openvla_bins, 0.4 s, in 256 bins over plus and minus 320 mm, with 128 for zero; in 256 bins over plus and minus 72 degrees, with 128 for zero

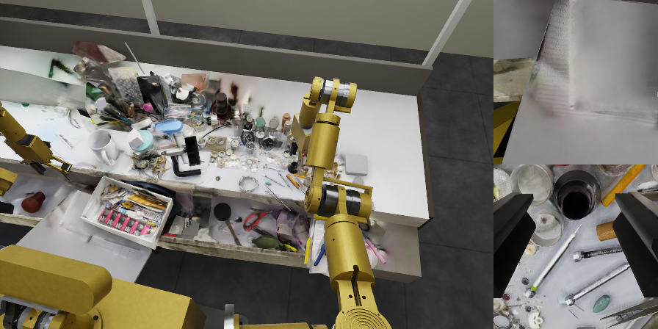R 169 -17 1197, 0 45 89, 35 84 -42, 45. L -633 38 1171, 0 49 87, 97 19 -11, 91. Camera 1099, 0 -50 -87

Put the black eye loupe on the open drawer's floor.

127 133 134 128 128 128 90 128 128 128 128 128 128 255
